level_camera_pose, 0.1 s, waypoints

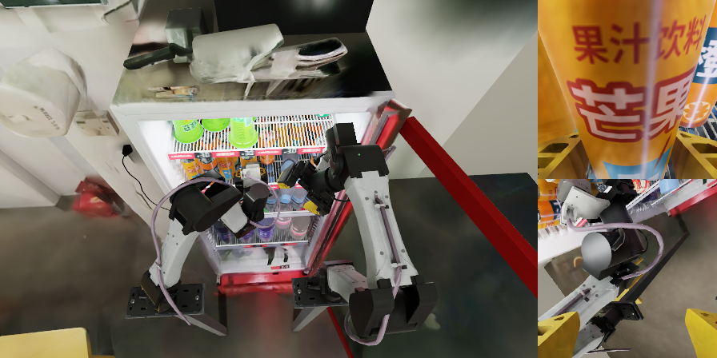R 68 617 345, -55 82 17, 73 57 -38, 79. L -65 808 544, -12 15 98, 99 0 13, 55. Camera 852, 0 84 54, 100 0 0
R517654336445582517573557462079 L484702386488515598599500513055

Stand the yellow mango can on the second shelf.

R517654336445582517572557461080 L485703386491515598600501509035
